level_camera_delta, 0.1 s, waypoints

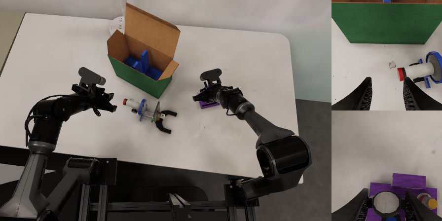R 179 803 379, -15 85 50, 96 1 28, 38. L -209 664 306, 32 77 55, 87 0 -50, 32. Camera 878, 0 94 34, 100 0 0

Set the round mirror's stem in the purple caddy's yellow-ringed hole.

R500506499499499500462 L500500500501500500499
